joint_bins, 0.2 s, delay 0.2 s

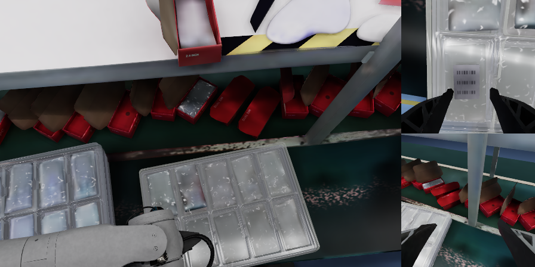R joints -132 -63 167 -128 16 49 83, 251 -402 353, 74 33 -59, 38 -92 -3, 82. L joints 52 -39 0 -135 -127 -7 85, 161 101 79, 3 0 -100, 19 -98 0, 50. Camera 109 30 877, 40 -3 -92, -9 -100 0

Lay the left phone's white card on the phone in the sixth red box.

128 128 128 128 128 128 128 255 115 128 143 129 124 121 121 152
